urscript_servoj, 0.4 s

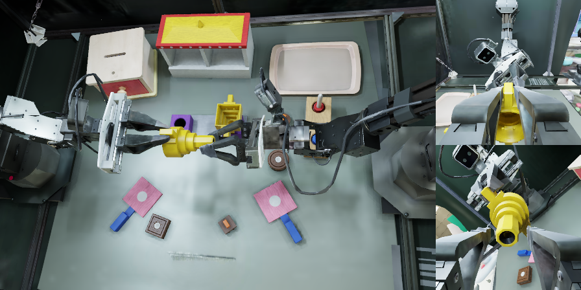R joints -1 -5 58 -1 -54 45, -6 -35 211, -1 100 0, 70 1 -71, 40. L joints -1 -13 54 -2 -43 1, -3 35 259, -1 -100 3, -100 1 1, 12. Camera -241 -192 854, 33 20 -92, 7 -98 -18
servoj([-0.0162, -0.0937, 1.0148, -0.0123, -0.9422, 0.7898]) # right
rq_move(93) # right
servoj([-0.0240, -0.2337, 0.9421, -0.0264, -0.7441, 0.0164]) # left
rq_move(207) # left

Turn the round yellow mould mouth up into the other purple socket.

servoj([-0.0151, -0.2001, 1.1266, -0.0109, -0.9449, 0.7891]) # right
rq_move(91) # right
servoj([-0.0142, -0.3283, 0.9986, -0.0250, -0.6787, -0.0079]) # left
rq_move(255) # left
